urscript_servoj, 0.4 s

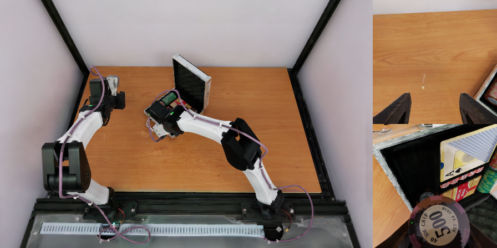R joints 55 126 104 -48 33 -76, 364 48 91, 60 -9 -79, 67 59 45, 40. L joints 2 87 58 -9 4 4, 441 305 169, 79 -4 -61, -6 -100 -1, 46. Camera -178 1 952, 52 1 -85, 0 -100 -1
servoj([0.9586, 2.2051, 1.8103, -0.8319, 0.5728, -1.3284]) # right
rq_move(142) # right
servoj([0.0326, 1.5241, 1.0167, -0.1605, 0.0641, 0.0618]) # left
rq_move(123) # left

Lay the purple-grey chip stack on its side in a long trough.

servoj([0.9750, 2.2538, 1.9090, -0.8632, 0.6735, -1.3874]) # right
rq_move(175) # right
servoj([0.0359, 1.5304, 1.0295, -0.2122, 0.0605, 0.0710]) # left
rq_move(124) # left
